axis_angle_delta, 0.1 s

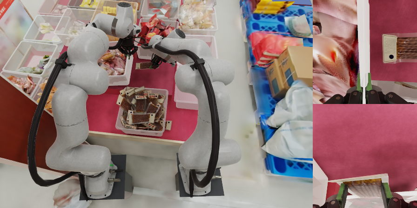R 668 -38 168, 10 47 -88, -98 20 0, 54. L 669 115 250, -11 8 -99, -10 -99 -7, 7. Camera -158 -46 1181, 45 -1 -89, -3 -100 0

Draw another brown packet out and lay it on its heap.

right position: 0.0 0.0 0.0; rotation: 0.76 0.15 -0.63 0.2; gripper: 1.4
left position: 0.0 0.0 0.0; gripper: 0.0
